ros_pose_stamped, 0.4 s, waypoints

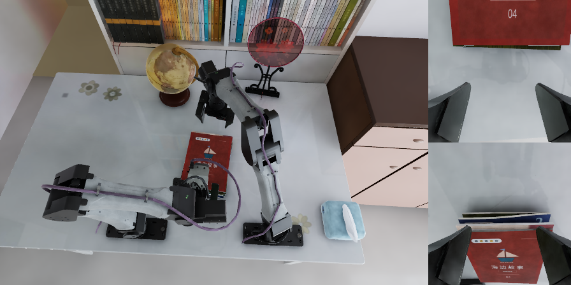R 395 -15 93, 19 1 -98, -18 -98 -4, 87. L 84 32 91, 61 -5 -79, -10 -100 -1, 87. Camera -145 -27 917, 48 1 -88, 4 -100 1
right_pose: {position: {x: 0.3953, y: -0.0147, z: 0.0925}, orientation: {x: -0.991, y: 0.091, z: -0.097, w: 0.013}}
right_gripper: {position: 0.0868}
left_pose: {position: {x: 0.0841, y: 0.0323, z: 0.0907}, orientation: {x: 0.946, y: -0.047, z: 0.321, w: 0.012}}
left_gripper: {position: 0.0867}

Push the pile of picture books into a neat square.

right_pose: {position: {x: 0.4013, y: -0.0202, z: 0.0816}, orientation: {x: -0.993, y: 0.067, z: -0.100, w: -0.005}}
right_gripper: {position: 0.0870}
left_pose: {position: {x: 0.0918, y: 0.0261, z: 0.0874}, orientation: {x: 0.934, y: -0.061, z: 0.351, w: 0.022}}
left_gripper: {position: 0.0870}
